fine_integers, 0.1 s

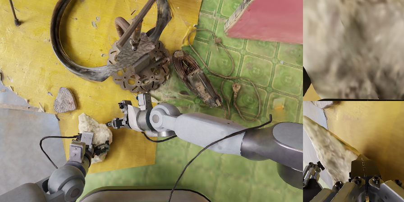R 288 158 63, -9 74 -66, 10 -65 -75, 0. L 235 209 26, 37 -5 -93, -15 -99 -1, 101. Camera 298 3 909, 10 -3 -99, 0 -100 3
28766,15752,6328,-22887,-1644,448,0,23463,20867,2635,30543,-2273,5984,10132

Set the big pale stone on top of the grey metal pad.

27602,16453,6742,-22735,-1767,711,0,23953,20497,2934,30444,-2274,6160,6150
